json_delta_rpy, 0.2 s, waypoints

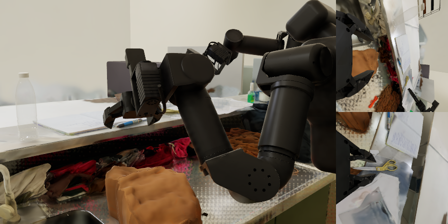R 642 -53 303, 50 14 -85, 28 -96 0, 44. L 375 452 312, 77 -29 -58, -35 -94 0, 103. Camera -363 936 520, 75 -64 -19, -65 -76 1

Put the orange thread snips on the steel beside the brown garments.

{"right": {"position": {"x": 11.0, "y": 1.0, "z": 0.9}, "rotation": {"roll": -0.3, "pitch": -0.2, "yaw": -0.1}}}
